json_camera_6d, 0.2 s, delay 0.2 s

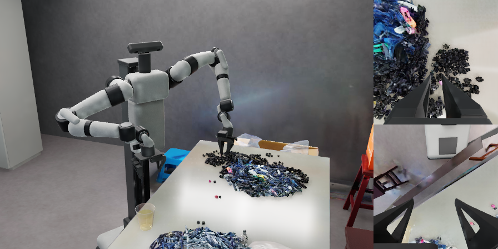R -158 204 1555, 2 92 39, 83 -23 51, 89. L 188 149 1841, -16 98 -12, -93 -11 35, 24. Base. Camera 806, 0 -94 -34
{"right": {"position": [-0.158, 0.204, 1.555], "rotation": [-0.555, -0.311, 0.772, 0.832, -0.230, 0.505], "gripper": 0.089}, "left": {"position": [0.188, 0.149, 1.841], "rotation": [-0.326, -0.166, -0.931, -0.932, -0.110, 0.346], "gripper": 0.024}, "base": [0.000, 0.000, 0.000]}

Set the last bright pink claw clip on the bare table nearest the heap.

{"right": {"position": [-0.158, 0.204, 1.555], "rotation": [-0.555, -0.311, 0.772, 0.832, -0.230, 0.506], "gripper": 0.089}, "left": {"position": [0.182, 0.131, 1.854], "rotation": [-0.281, -0.290, -0.915, -0.941, -0.105, 0.322], "gripper": 0.024}, "base": [0.000, 0.000, 0.000]}
